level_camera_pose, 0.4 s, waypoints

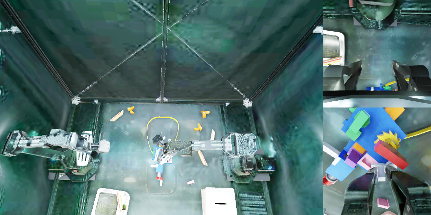R 61 1142 251, -2 100 1, 73 1 68, 10. L -315 954 230, 9 100 1, -1 -1 100, 51. Camera 1231, 2 90 44, 100 -2 0
R515786313498600501573501568010 L421739307509600501499499600051

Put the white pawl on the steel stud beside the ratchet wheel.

R514786314499600501591500541000 L421739307509600501499499600052
